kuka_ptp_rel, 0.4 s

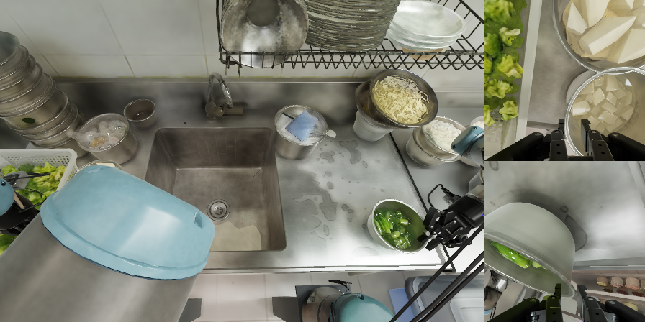R joints -135 -117 -100 -110 100 -196, 180 -561 83, -48 70 -54, -65 -69 -32, 24. L joints -22 -71 -132 -77 95 -122, 207 476 141, -15 -12 -98, 17 -98 9, 25. Camera 62 -10 746, 52 -2 -85, -2 -100 1

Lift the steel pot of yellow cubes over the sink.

R: PTP_REL {A1 -1.01, A2 2.43, A3 2.31, A4 -4.71, A5 -0.73, A6 -0.76}
R: GRIP(23.4)
L: PTP_REL {A1 0.58, A2 -1.41, A3 -3.49, A4 5.04, A5 0.00, A6 0.67}
L: GRIP(13.4)
